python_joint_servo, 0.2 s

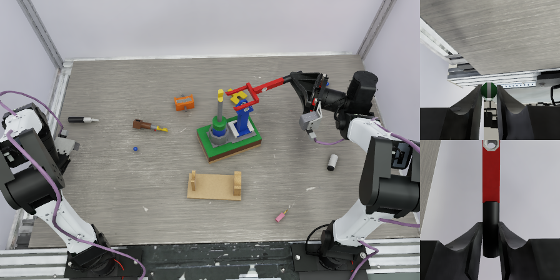R joints -10 94 52 30 -75 -105, 432 -225 240, 42 91 -5, -3 7 100, 18. L joints 28 104 71 -71 -12 43, 185 471 69, -31 8 -95, -28 -96 1, 16. Camera -182 16 959, 51 -1 -86, -3 -100 -1
right.servo_j([-0.177, 1.644, 0.907, 0.527, -1.308, -1.831])
right.gripper.move(0.018)
left.servo_j([0.485, 1.821, 1.243, -1.233, -0.214, 0.746])
left.gripper.move(0.016)

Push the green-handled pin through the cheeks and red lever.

right.gripper.move(0.004)
left.servo_j([0.333, 1.779, 1.280, -1.262, -0.235, 0.828])
left.gripper.move(0.000)
